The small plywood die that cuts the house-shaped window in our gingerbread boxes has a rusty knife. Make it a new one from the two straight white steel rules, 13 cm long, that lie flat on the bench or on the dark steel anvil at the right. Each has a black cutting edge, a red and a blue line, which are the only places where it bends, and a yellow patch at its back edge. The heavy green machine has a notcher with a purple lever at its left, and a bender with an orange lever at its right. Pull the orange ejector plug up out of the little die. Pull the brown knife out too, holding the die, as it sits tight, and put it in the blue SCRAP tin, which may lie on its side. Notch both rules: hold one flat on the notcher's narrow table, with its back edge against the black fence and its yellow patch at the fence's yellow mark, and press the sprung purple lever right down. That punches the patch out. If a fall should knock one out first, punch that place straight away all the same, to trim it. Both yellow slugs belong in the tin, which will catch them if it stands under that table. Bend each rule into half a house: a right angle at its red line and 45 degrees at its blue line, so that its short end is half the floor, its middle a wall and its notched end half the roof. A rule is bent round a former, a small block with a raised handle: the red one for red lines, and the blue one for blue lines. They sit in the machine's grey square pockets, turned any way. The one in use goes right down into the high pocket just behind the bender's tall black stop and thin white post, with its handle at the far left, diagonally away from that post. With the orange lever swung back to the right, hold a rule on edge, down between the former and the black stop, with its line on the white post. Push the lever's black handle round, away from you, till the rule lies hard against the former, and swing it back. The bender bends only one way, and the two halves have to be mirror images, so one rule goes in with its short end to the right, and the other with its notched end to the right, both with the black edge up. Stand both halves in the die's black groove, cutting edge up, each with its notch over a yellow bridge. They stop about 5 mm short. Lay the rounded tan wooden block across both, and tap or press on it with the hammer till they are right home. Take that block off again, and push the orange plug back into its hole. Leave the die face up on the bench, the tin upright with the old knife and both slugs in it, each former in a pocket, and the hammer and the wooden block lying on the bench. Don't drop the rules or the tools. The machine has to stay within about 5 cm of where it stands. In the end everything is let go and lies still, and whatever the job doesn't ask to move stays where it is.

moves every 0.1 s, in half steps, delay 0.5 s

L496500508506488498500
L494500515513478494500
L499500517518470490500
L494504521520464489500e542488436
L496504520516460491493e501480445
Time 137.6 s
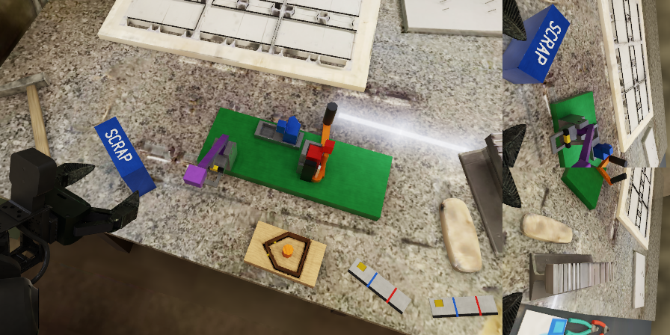C565 R627659271487556581599505513095e570651178 L442662324540559570587501450095e419650205

L482514516511458496493
L492510520510460497493
L496512520505460496500
L499508523497460497500
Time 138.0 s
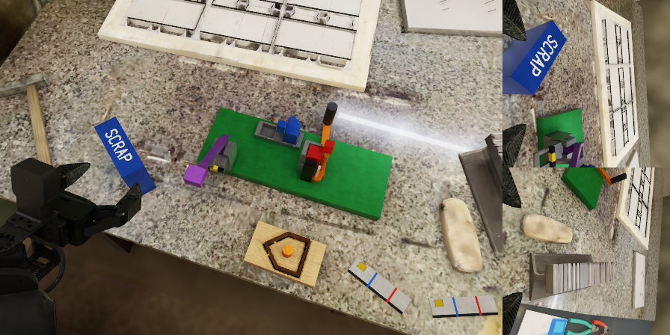C565 R627659271487556581599505513095e570651178 L441661328529549582594502466095e429651199

L500506527491460497500e519528572
L502498533488462495500e523532596
L499496534486462496500
L498492532485462492500
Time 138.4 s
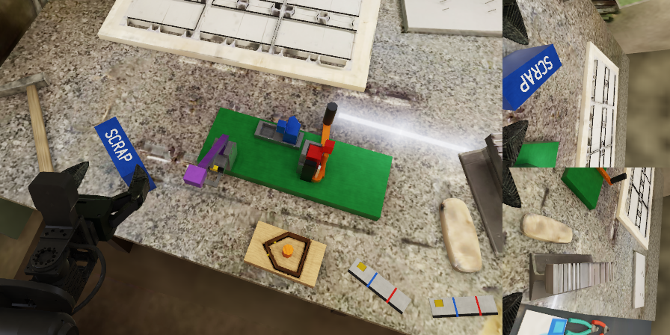C565 R627659271487556581599505513095e570651178 L437662333502540592600501498088e431649194

L500494532482464489500e528510619
L495494529482472491500
L490492526487476494500
L497496516494486496500e508496544
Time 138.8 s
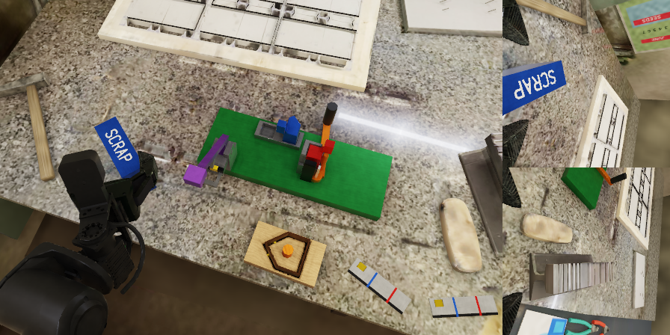C565 R627659271487556581599505513095e570651178 L434664337475548584596500528087e435653207

L502498508
hold
hold
hold
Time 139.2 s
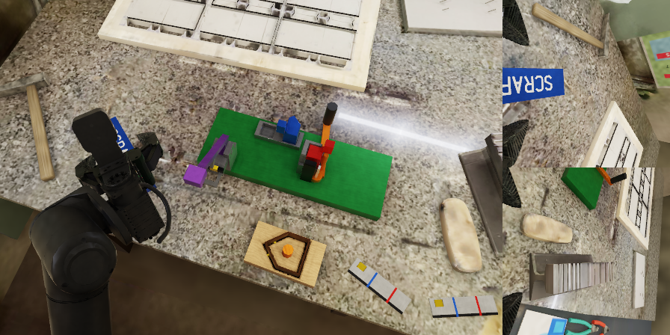C565 R627659271487556581599505513095e570651178 L434664341460560569587500550087e441656226

L492522513498500501479
L483544526498500501479
L483550520498500501482
L490546509498500501492e451496491
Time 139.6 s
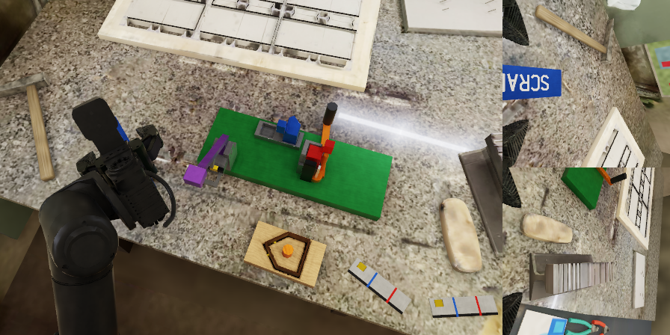C565 R627659271487556581599505513095e570651178 L434663342458561567584500553087e442655231

L496536501e449496491
L497528497
L501516497
L500506500
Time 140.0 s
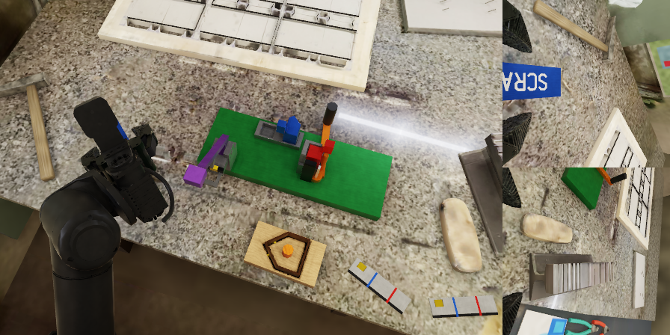C565 R627659271487556581599505513095e570651178 L432668346458562567584500554071e439655231

L498500501500500500460
L500500500500500500460
L500500500500500500460
L500500500500500500460
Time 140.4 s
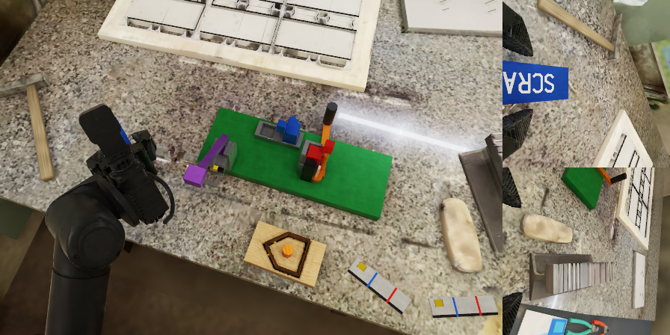C565 R627659271487556581599505513095e570651178 L431674346458562566584500554066e433655230

L500500500500500500460
L500500500500500500460
hold
hold
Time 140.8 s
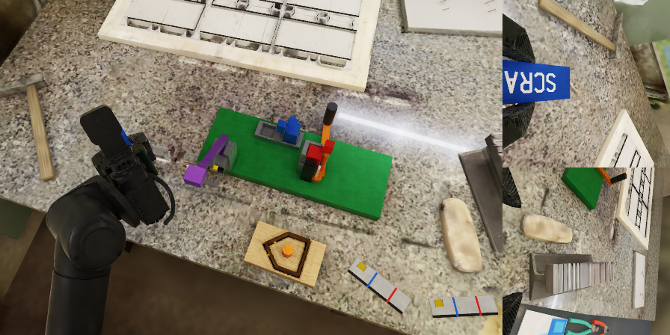C565 R627659271487556581599505513095e570651178 L431675346458562566584500554048e433655229

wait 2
L502484499
L504468499500504500490
L503468501502520499490e454492500
L499474504504532501490e418484489
L491482499504544505490
L499484496501552504490
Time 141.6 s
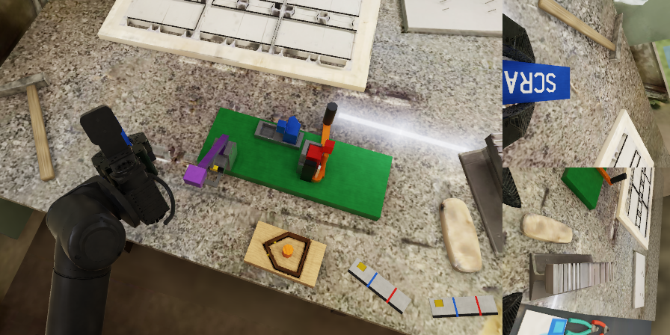C565 R627659271487556581599505513095e570651178 L431675346458562566585501553048e432655229

L492482494501552504490
L492482494501552504490
L494484494501552504490
L494486496501552504490
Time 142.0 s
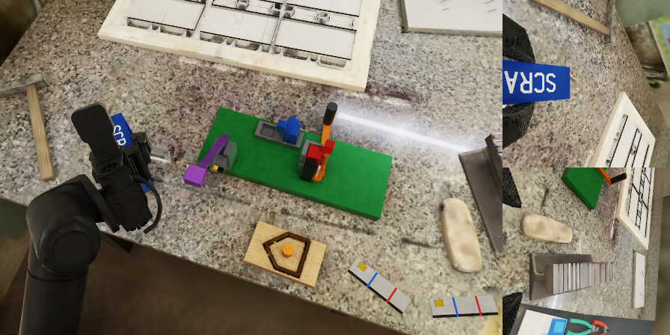C565 R627659271487556581599505513095e570651178 L434671346472563573593499537048e422652229

L494490496501552504490
L494496496501552504490
L496502495501552502490
L496504495501552502490
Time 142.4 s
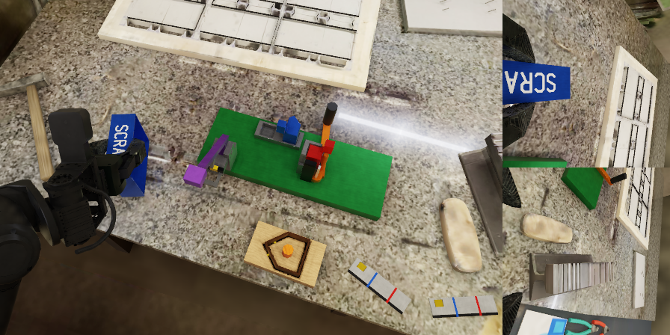C565 R627659271487556581599505513095e570651178 L436669345502562578600499498048e402643225

L496506495501552504490
L499508496501552504490
L501510496499554503490
L501514496499552503490
